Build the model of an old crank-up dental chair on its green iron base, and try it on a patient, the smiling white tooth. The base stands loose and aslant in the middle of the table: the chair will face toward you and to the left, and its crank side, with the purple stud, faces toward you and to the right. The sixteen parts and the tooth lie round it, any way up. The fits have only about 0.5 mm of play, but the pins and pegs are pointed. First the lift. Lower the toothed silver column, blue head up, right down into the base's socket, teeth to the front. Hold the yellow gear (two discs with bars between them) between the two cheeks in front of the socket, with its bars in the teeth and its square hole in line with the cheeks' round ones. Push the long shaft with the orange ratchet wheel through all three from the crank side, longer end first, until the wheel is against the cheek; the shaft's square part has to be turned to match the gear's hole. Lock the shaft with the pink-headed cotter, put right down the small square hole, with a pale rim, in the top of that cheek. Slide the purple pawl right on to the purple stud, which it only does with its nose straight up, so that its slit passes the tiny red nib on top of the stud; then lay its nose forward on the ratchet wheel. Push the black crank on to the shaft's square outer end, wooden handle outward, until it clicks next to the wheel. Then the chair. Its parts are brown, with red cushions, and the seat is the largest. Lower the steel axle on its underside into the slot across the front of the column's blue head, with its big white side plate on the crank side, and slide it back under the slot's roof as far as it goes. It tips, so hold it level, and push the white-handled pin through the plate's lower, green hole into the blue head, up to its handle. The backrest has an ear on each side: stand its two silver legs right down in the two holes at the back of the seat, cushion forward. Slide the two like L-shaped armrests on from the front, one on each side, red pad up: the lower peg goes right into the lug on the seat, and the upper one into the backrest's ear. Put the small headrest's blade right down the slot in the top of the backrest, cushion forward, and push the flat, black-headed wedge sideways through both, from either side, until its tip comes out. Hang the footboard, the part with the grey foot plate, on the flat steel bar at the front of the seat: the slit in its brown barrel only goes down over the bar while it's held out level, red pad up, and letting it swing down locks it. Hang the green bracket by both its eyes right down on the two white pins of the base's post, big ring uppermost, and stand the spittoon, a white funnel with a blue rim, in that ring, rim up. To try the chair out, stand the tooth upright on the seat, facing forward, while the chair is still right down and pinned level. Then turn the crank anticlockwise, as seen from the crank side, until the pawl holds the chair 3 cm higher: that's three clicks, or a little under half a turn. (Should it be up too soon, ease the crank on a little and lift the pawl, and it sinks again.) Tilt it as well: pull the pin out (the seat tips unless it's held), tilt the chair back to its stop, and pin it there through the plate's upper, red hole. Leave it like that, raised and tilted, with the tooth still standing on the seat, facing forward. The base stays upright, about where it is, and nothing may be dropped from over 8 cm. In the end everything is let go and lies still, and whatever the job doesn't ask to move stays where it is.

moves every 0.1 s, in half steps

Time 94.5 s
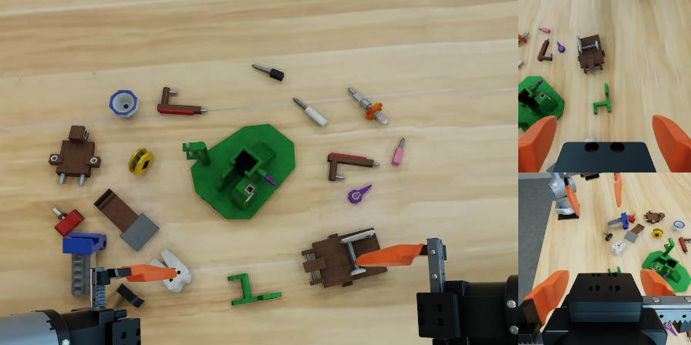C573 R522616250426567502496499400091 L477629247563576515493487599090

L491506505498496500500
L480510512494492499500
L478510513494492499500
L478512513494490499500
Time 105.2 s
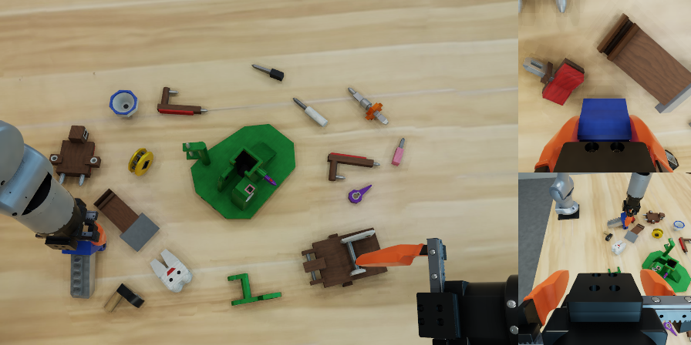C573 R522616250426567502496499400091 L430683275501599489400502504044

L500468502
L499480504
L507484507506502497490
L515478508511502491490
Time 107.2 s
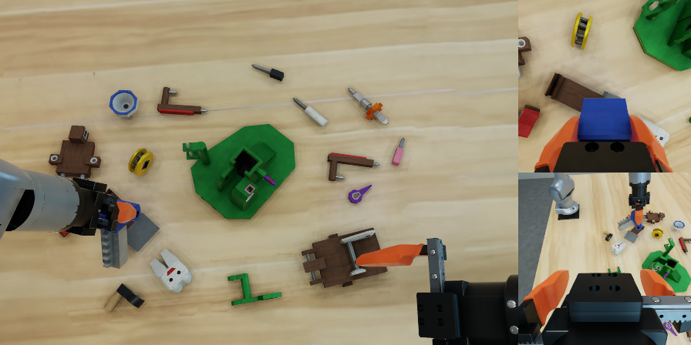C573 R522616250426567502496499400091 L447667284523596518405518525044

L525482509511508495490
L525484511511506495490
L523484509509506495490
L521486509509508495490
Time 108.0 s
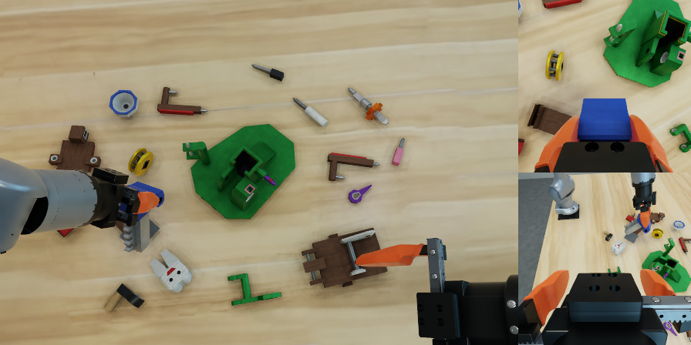C573 R522616250426567502496499400091 L457661289531591528409520537044

L527484513511508495490
L515490506506504499490
L515490506506504499490
L523486511510506497490
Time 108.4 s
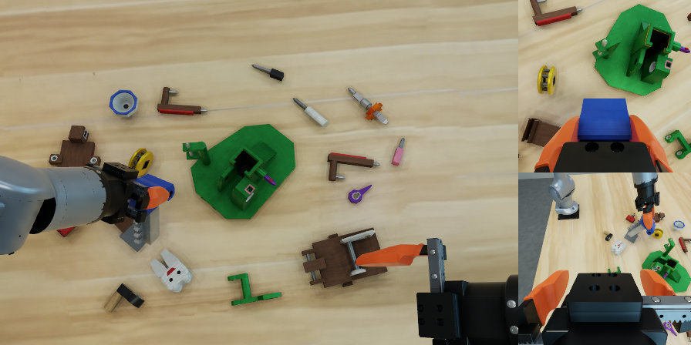C573 R522616250426567502496499400091 L461659291534589532411519541044

L527484511511506495490
L525484509511506495490
L525484511510506497490
L523484511510506497490
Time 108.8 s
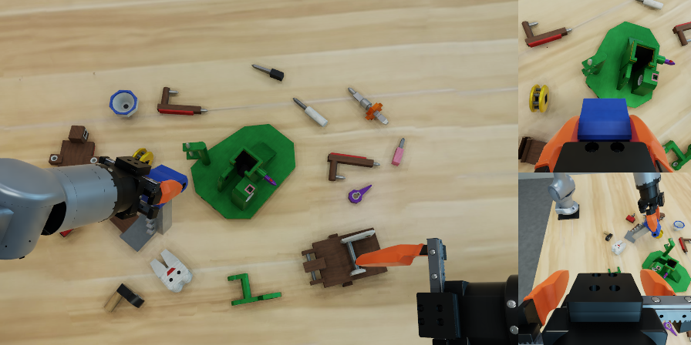C573 R522616250426567502496499400091 L466657293537585537413518546044

L519488508506506497490
L517490506506504499490
L523488511510504497490
L529486514511506495490
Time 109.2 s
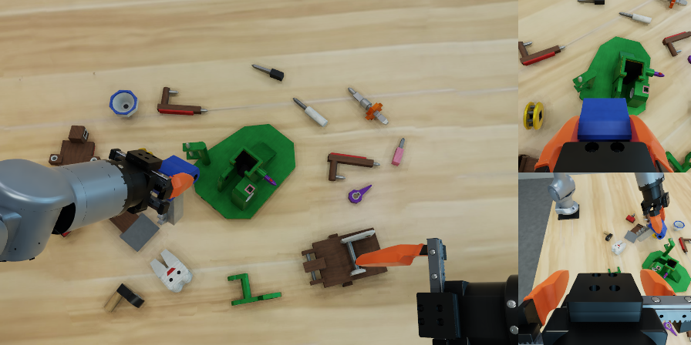C573 R522616250426567502496499400091 L470654296540582541415517550044

L525490509510506497490
L525488511510506497490
L525488509508506497490
L519492508506504499490
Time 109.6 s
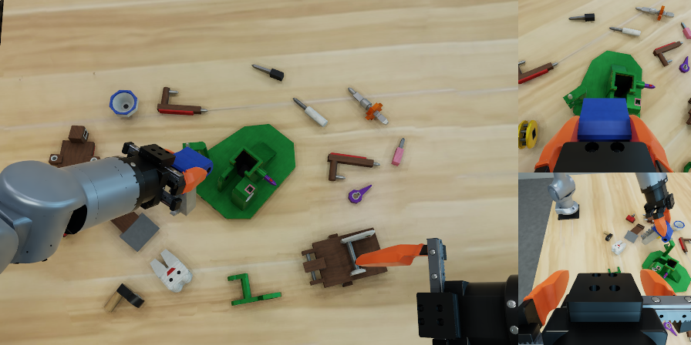C573 R522616250426567502496499400091 L475653298543578545417515554044

L519492508508502499490
L525488513510504497490
L527490511511506495490
L525490511511504495490
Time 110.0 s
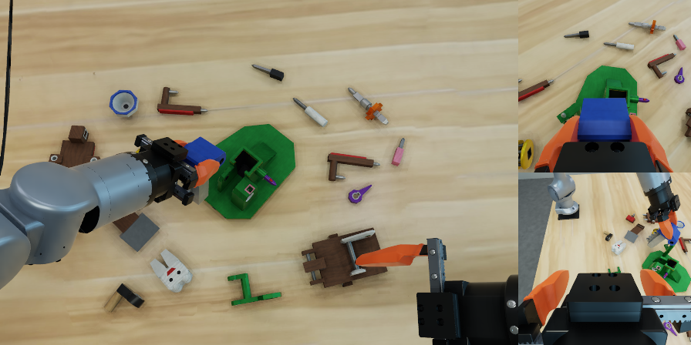C573 R522616250426567502496499400091 L479650300547573549419513557044

L525492509510504497490
L525492509510504497490
L525492511512504498490
L525492511512504498490
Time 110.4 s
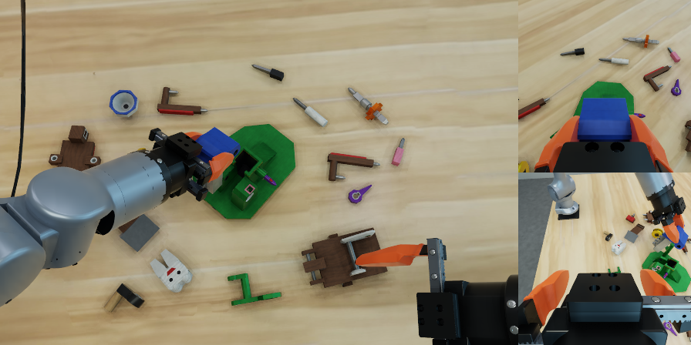C573 R522616250426567502496499400091 L484648303549568554421509560044

L523494509511504495490
L521496509511502495490
L519496508510502497490
L519496506508504499490
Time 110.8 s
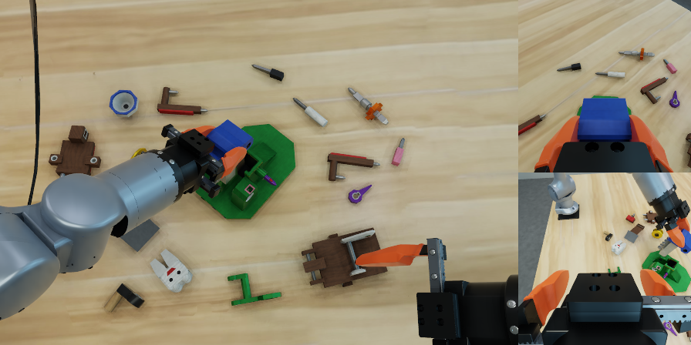C573 R522616250426567502496499400091 L489647305552562558422507563044

L513498506506502499490
L511498505506500497490
L511498505508502497490
L513500506508502497490
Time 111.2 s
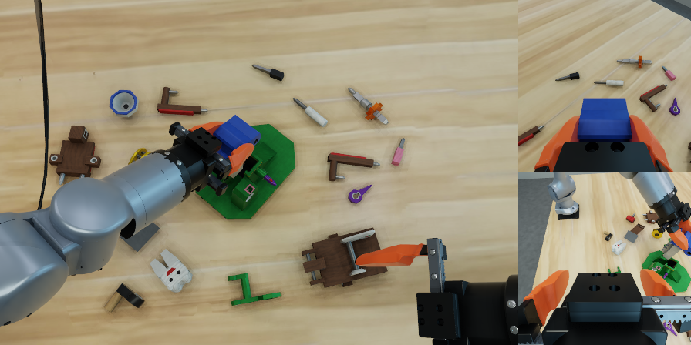C573 R522616250426567502496499400091 L491647307554558561423505564044

L511500505506500497490
L512500503504502499490
L510500503506502499490
L510498503506502497490
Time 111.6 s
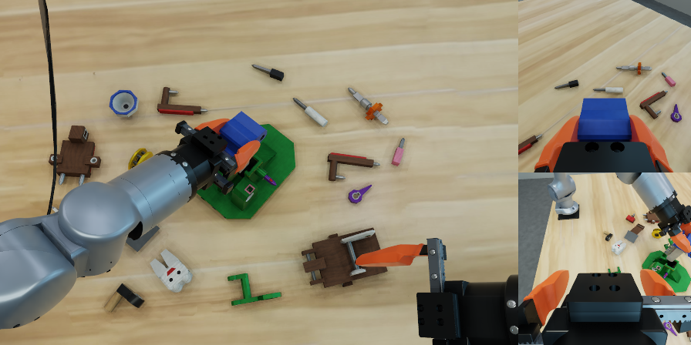C573 R522616250426567502496499400091 L493647308556554563424503564044

L510500503504500499490
L510502503504500499490
L510502503
L507504505504502499490
